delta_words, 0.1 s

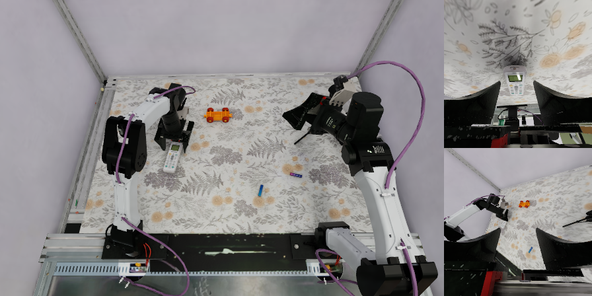R 195 639 476, -51 30 81, 78 55 29, 85. L -206 921 542, 1 100 -1, 98 -1 -18, 77. Camera 954, -2 86 50, 100 3 0

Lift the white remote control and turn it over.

R right 0 L left 2 down 14 away 3 ccw 1 close 1
